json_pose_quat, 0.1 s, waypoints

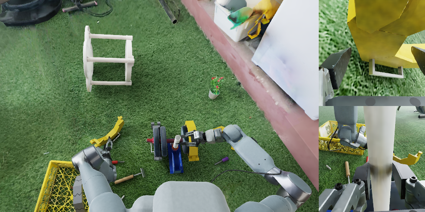R 389 -19 337, -7 96 -29, 99 10 10, 28. L 461 452 42, 85 21 -49, 53 -47 71, 77. Camera 63 58 1472, 43 2 -90, 3 -100 -1
{"right": {"position": [0.389, -0.019, 0.337], "rotation": [0.416, -0.516, -0.614, -0.429], "gripper": 0.028}, "left": {"position": [0.461, 0.452, 0.042], "rotation": [0.176, 0.713, 0.486, 0.473], "gripper": 0.077}}

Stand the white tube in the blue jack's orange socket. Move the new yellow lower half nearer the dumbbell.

{"right": {"position": [0.389, -0.018, 0.336], "rotation": [0.417, -0.517, -0.613, -0.428], "gripper": 0.000}, "left": {"position": [0.415, 0.439, 0.067], "rotation": [0.172, 0.711, 0.494, 0.470], "gripper": 0.070}}
